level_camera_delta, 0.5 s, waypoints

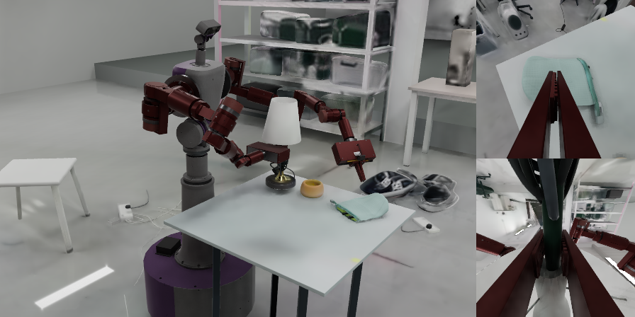R 195 647 1928, 62 3 79, -79 0 62, 15. L 500 723 1748, 21 71 -67, -95 0 -30, 0. Base. Camera 848, 0 34 94, 100 0 0

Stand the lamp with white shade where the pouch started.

R471498333499510500485 L500500500500500500500 B500500499
